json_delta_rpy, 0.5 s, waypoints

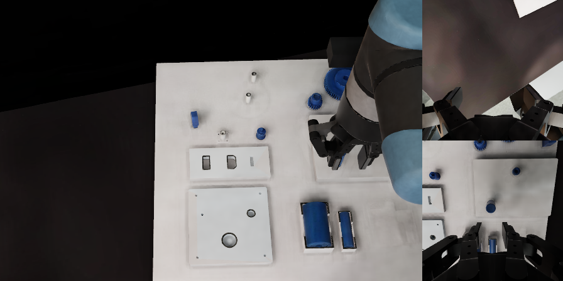R 458 -249 90, 0 0 -100, -29 -96 0, 30. L 323 246 308, -1 -2 -100, -66 -75 2, 85. Camera 186 35 789, 45 -15 -88, -32 -95 0

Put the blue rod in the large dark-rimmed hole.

{"right": {"position": {"x": 26.4, "y": -5.9, "z": -4.6}}}
